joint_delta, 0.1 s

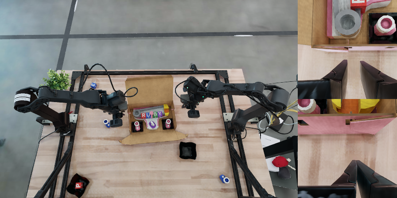R joints -29 82 42 -29 -13 -31, 106 -187 70, -3 42 -91, 100 8 0, 0. L joints 11 83 48 -31 -1 7, 63 149 93, 9 -41 -91, -99 -9 -6, 16. Camera -305 10 1041, 43 0 -90, -1 -100 0

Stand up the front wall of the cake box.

R598379405492534591500 L355505588401383393502
